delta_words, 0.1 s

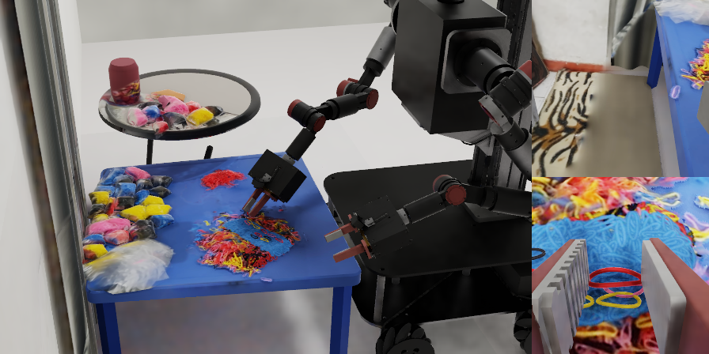R -41 1062 1669, -61 66 -44, -59 -1 81, 22. L 156 977 1380, -91 37 -17, -18 -1 98, 70. Camera 1118, 0 50 87, 100 0 0

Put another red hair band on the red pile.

R left 16 up 8 away 51 tipnear 1 cw 9 tipleft 1 close 4 L right 0 tipaway 0
